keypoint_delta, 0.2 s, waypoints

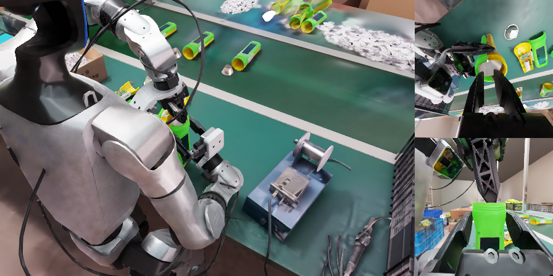R -66 484 479, -66 -42 61, 68 1 74, 51. L -59 461 478, 16 98 10, -57 1 82, 14. Camera 629, 0 74 67, 100 0 0

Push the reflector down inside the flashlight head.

R500500500527500530472500470 L498510499503499498498500505
